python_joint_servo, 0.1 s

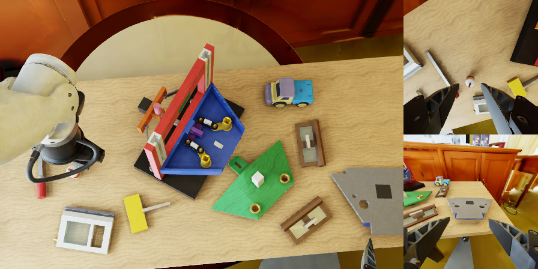R joints -117 -39 28 -79 39 -55 -47, 145 -331 115, 89 -12 -45, -13 -99 0, 79. L joints 27 -54 19 -71 -106 54 24, 365 223 137, -11 6 -99, -43 -90 0, 43. Camera 110 14 1064, 29 -4 -96, -12 -99 0
right.servo_j([-2.036, -0.687, 0.497, -1.382, 0.673, -0.962, -0.826])
right.gripper.move(0.079)
left.servo_j([0.467, -0.936, 0.325, -1.232, -1.854, 0.946, 0.421])
left.gripper.move(0.043)

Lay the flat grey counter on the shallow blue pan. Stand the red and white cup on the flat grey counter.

right.servo_j([-2.009, -0.698, 0.497, -1.356, 0.707, -0.954, -0.792])
left.servo_j([0.475, -0.950, 0.338, -1.197, -1.812, 0.943, 0.359])
